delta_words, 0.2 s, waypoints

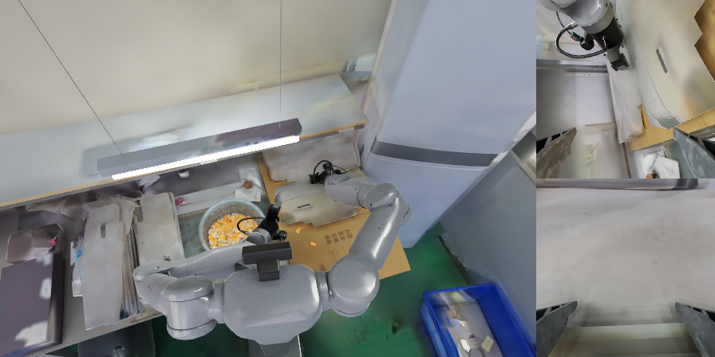R 210 1248 822, -15 67 72, 98 0 21, 82. L 8 1122 568, 39 38 84, -12 92 -37, 81. Camera 1273, -2 84 54, 100 3 0

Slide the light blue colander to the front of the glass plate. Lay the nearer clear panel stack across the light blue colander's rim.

R right 3 down 10 near 8 tipnear 1 open 1 L right 21 down 19 near 5 cw 1 tipleft 1 open 1
